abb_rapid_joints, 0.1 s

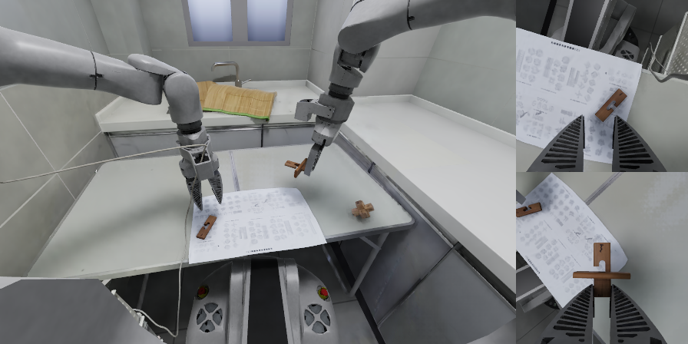R joints 34 -27 -127 -79 79 -60 41, 312 -143 166, 4 13 -99, 86 -52 -4, 27. L joints -23 50 120 -99 -5 -20 -69, 225 173 97, -3 -7 -100, -43 90 -5, 50. Base. Camera -237 25 554, 81 0 -59, 1 -100 1
T_ROB_R: MoveAbsJ [34.2,-27.4,-127.1,-79.2,79.4,-59.7,41.4], vmax, fine, tool0;
T_ROB_R: g_MoveTo 27.2;
T_ROB_L: MoveAbsJ [-22.7,49.5,120.5,-98.9,-5.4,-19.8,-68.6], vmax, fine, tool0;
T_ROB_L: g_MoveTo 49.7;
Set_base [0.0,0.0,0.0];

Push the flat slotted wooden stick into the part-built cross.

T_ROB_R: MoveAbsJ [34.3,-27.3,-127.0,-79.1,79.4,-59.7,41.4], vmax, fine, tool0;
T_ROB_R: g_MoveTo 0.0;
T_ROB_L: MoveAbsJ [-22.0,47.3,120.1,-94.2,-2.8,-29.9,-68.2], vmax, fine, tool0;
T_ROB_L: g_MoveTo 50.2;
Set_base [0.0,-0.2,0.0];
